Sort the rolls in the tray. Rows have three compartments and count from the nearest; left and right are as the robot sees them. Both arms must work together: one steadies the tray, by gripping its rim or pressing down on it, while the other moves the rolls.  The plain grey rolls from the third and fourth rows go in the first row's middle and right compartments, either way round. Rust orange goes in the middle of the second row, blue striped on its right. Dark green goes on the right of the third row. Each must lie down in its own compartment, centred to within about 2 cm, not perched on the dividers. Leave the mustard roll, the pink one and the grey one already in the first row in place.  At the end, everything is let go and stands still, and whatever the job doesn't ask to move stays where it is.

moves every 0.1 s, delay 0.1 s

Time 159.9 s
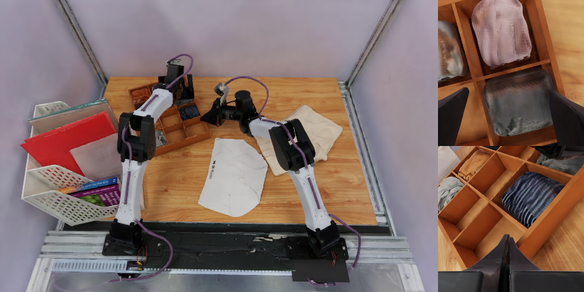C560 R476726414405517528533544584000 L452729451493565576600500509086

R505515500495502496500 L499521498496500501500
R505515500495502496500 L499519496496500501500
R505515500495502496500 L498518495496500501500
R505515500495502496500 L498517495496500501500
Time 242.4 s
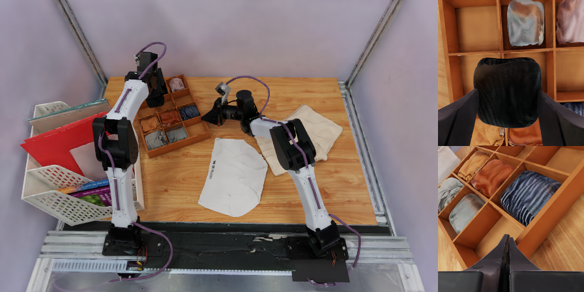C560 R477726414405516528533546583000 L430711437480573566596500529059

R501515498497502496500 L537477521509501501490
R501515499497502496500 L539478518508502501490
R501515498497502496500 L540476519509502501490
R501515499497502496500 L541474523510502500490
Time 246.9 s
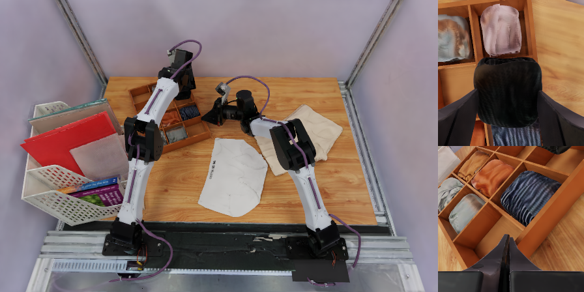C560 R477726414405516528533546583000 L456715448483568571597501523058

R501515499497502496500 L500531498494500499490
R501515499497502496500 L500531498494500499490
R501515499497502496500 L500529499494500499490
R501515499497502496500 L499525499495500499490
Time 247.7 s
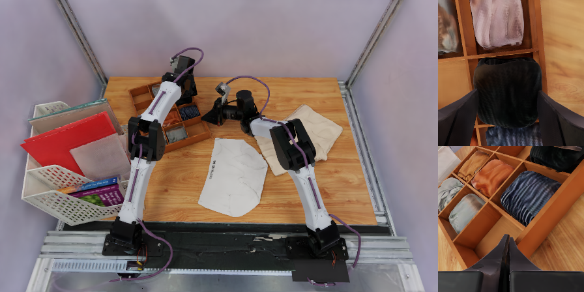C560 R477726414405516528533546583000 L456725448483573566597502523058

R501515499497502496500 L497513501
R501515498497502496500 L497514501
R501515498497502496500 L497513501
R501515498497502496500 L497513500
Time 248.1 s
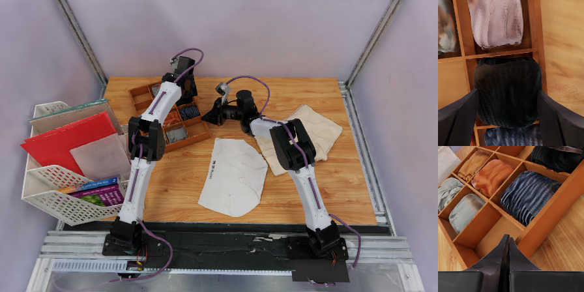C560 R477726414405516528533546583000 L456726448483573566597501523058

R501515499497502496500 L497511500
R501515499497502496500 L497510500
R501515499497502496500 L497508500
R501515499497502496500 L496508500
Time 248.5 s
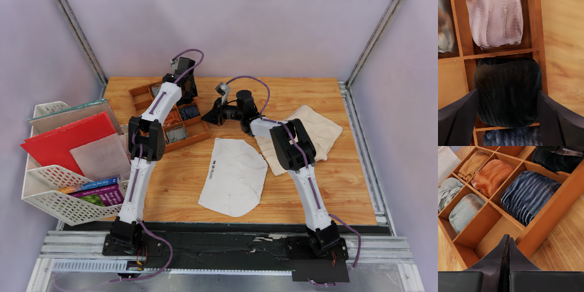C560 R477726414405516528533546583000 L456727448483573566597501523058

R501515499497502496500 L497508500
R501515498497502496500 L498508499
R501515498497502496500 L499506499
R501515499497502496500 L500504499
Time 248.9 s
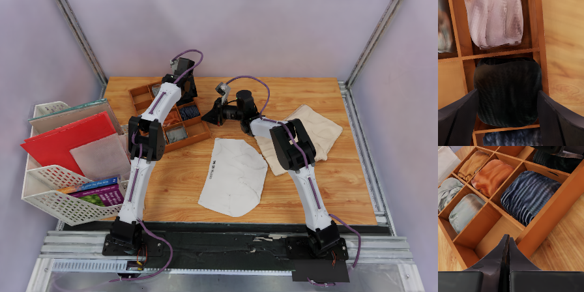C560 R477726414405516528533546583000 L456729448484574565597501523058

R501515499497502496500
R501515499497502496500
R501515499497502496500
R501515498497502496500 L499496500499500500514
R501515498497502496500 L499493500500500501513
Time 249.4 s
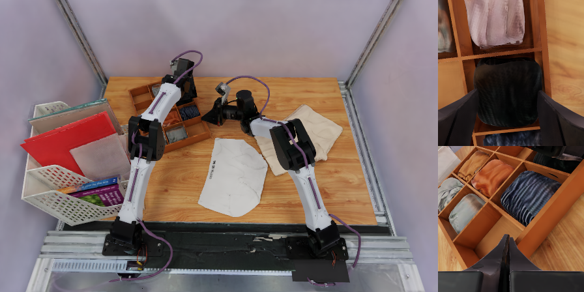C560 R477726414405516528533546583000 L456729448484574565597500523059

R501515499497502496500 L500485500501500501510
R501515499497502496500 L501478499502500501500
R501515498497502496500 L500468500504500501500
R501515499497502496500 L500458500507500502500
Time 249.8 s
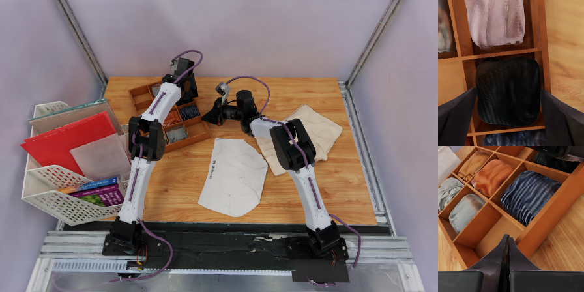C560 R477726414405516528533546583000 L456729448484575565597501523069

R501515499497502496500 L496455503509499502500
R501515499497502496500 L493450505510499502500
R501515499497502496500 L480450512512498502500
R501515498497502496500 L467452518513497502500
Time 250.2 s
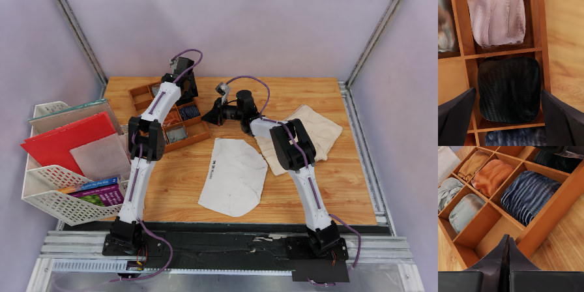C560 R477726414405516528533546583000 L456728448484574565597501523069

R501515499497502496500 L466455519513497502500
R501515499497502496500 L457458522512496502500
R501515499497502496500 L456460524512497501500
R501515499497502496500 L459461526513498501500
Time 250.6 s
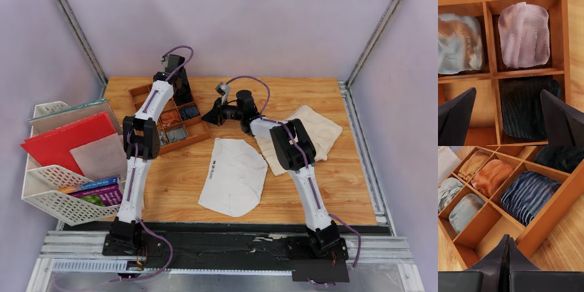C560 R477726414405516528533546583000 L446725452480571567596501527069

R501515498497502496500 L473461523513500500500
R501515499497502496500 L477467523512500500500
R501515499497502496500 L480473521510501501500
R501515499497502496500 L485475519509501501500
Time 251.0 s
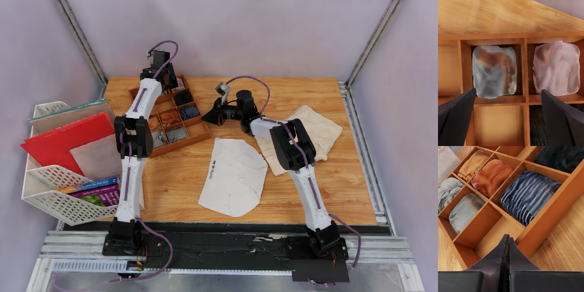C560 R477726414405516528533546583000 L434721457478567571595499531069

R501515498497502496500 L488486514506502501500
R501515499497502496500 L492495508503502501500
R501515499497502496500 L494496506503502501500
R501515499497502496500 L495498505503501501500
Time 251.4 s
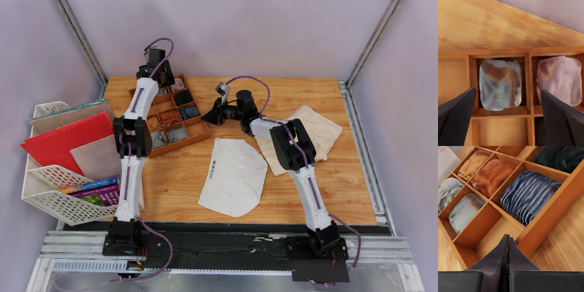C560 R477726414405516528533546583000 L431720460478565573595498531069

R501515499497502496500 L497501504
R501515499497502496500 L497500503501501501500
R501515498497502496500 L497495504
R501515498497502496500 L496489505503501501500
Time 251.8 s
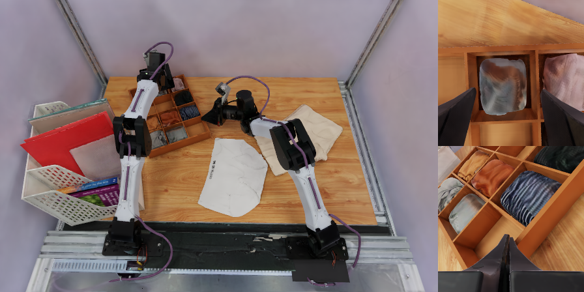C560 R477726414405516528533546583000 L430725459478567571595499531069

R501515499497502496500 L496492504503501501500
R501515499497502496500 L496494504503501502500
R501515498497502496500 L497494504503501502500
R501515499497502496500 L498492503502501502500
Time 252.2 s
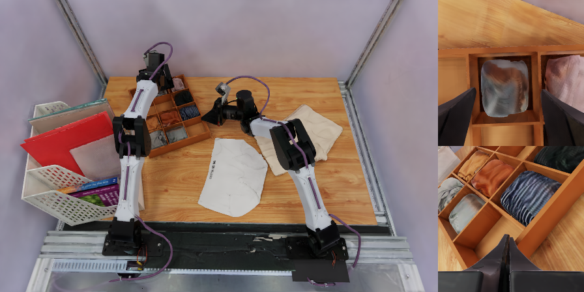C560 R477726414405516528533546583000 L429726460478567571595499531069

R501515499497502496500 L497489503503501501500
R501515498497502496500 L498489503502501501500
R501515499497502496500 L498489503502501501500
R501515499497502496500 L498489503
R501515498497502496500 L498489503
R501515498497502496500 L498489503
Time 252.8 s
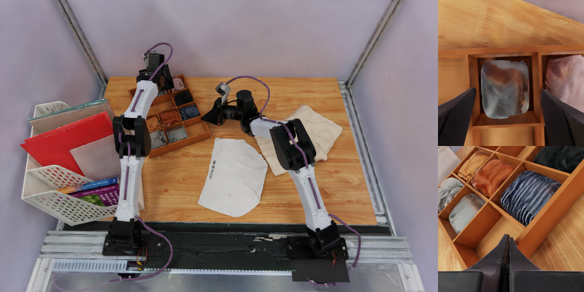C560 R477726414405516528533546583000 L429726460478566572595499530069

R501515499497502496500 L499491502
R501515499497502496500 L500495501
R501515498497502496500
R501515499497502496500
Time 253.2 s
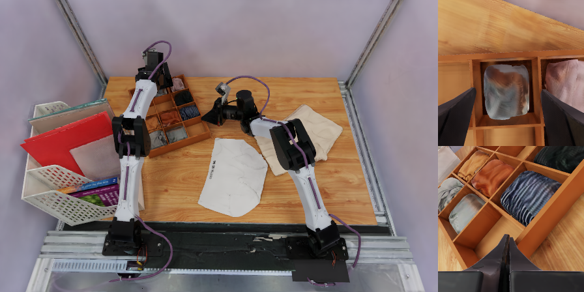C560 R477726414405516528533546583000 L428724460478565573595499530069

R501515499497502496500
R501515498497502496500 L499499500500500500488
R501515498497502496500 L497500500500500500488
R501515499497502496500 L497501500500500500491
R501515499497502496500 L497503500
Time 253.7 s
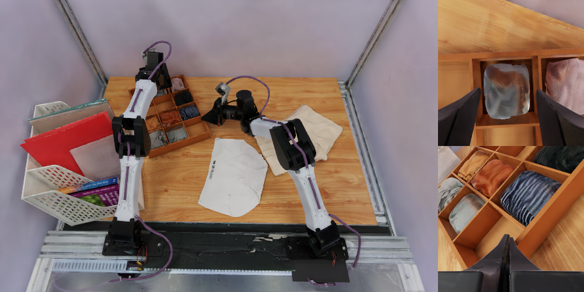C560 R477726414405516528533546583000 L428724460478565572596499529058

R501515498497502496500 L498506500
R501515499497502496500 L499509500499500500500
R501515499497502496500 L500512499
R501515499497502496500 L500514499498500501500
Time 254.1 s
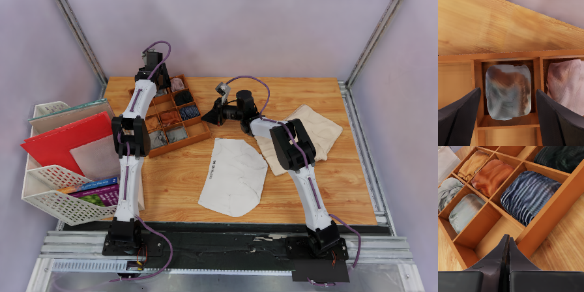C560 R477726414405516528533546583000 L428724460478565572596499530058

R501515499497502496500 L500515499
R501515499497502496500 L499518498
R501515498497502496500 L499521498497500500500
R501515499497502496500 L500522498496500500500
R501515498497502496500 L500517499
R501515499497502496500 L499514499
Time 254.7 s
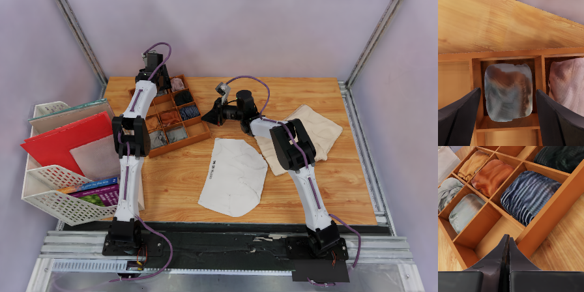C560 R477726414405516528533546583000 L428726460478566572596500529058

R501515499497502496500 L499509499
R501515499497502496500 L499505499
R501515499497502496500 L499503500
R501515499497502496500 L499503500
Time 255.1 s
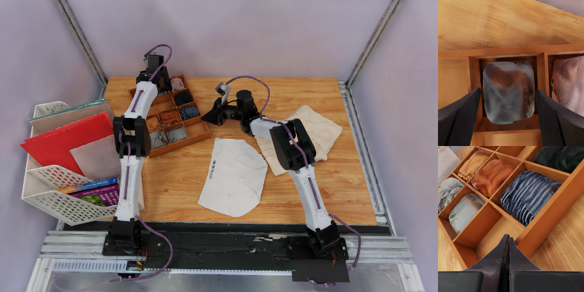C560 R477726414405516528533546583000 L428729460478568570596500529058

R501515499497502496500 L500503500
R501515499497502496500 L500503500
R501515498497502496500 L500503500
R501515499497502496500 L500503500
R501515499497502496500 L500502500
R501515499497502496500 L500502500
R501515498497502496500
R501515499497502496500
R501515499497502496500
R501515499497502496500 L500501500500499500478
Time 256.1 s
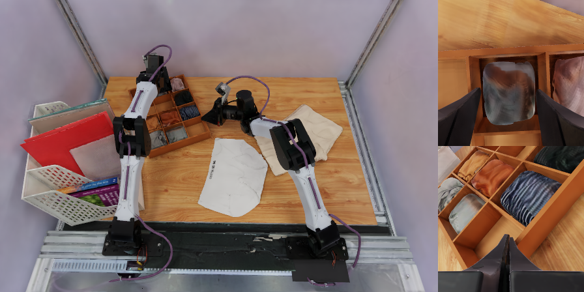C560 R477726414405516528533546583000 L428729460478568570596500529058

R501515499497502496500 L500501500500500500478
R501515499497502496500 L500500500501500500484
R501515498497502496500 L500500500501500500489
R501515498497502496500 L500501500500500500489
